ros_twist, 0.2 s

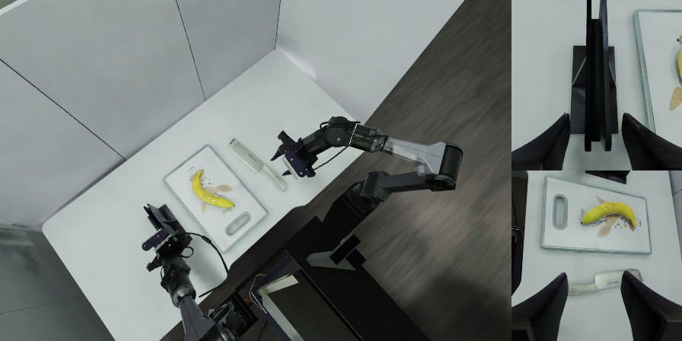R 236 -101 253, 27 55 -79, 94 1 33, 49. L 301 305 98, 56 -1 -83, -1 -100 0, 50. Camera 75 134 1095, 22 -19 -96, -64 -77 0

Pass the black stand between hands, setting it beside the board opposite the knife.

right_twist: {linear: {x: 0.000, y: 0.000, z: 0.000}, angular: {x: 0.00, y: 0.00, z: 0.00}}
right_gripper: {position: 0.050}
left_twist: {linear: {x: -0.011, y: 0.000, z: 0.013}, angular: {x: 0.00, y: 0.00, z: 0.00}}
left_gripper: {position: 0.050}
